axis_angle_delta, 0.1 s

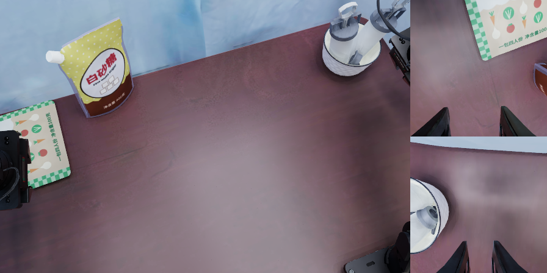R 294 -438 139, 24 -26 -94, -97 -12 -21, 22. L 317 231 163, 24 -7 -97, 94 -23 24, 40. Camera 49 37 710, 39 -14 -91, -34 -94 0

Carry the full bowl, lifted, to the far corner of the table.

right position: -1.4 0.5 0.4; rotation: 0.44 0.13 0.89 1.5; gripper: 2.2
left position: 0.0 0.0 0.0; gripper: 4.0
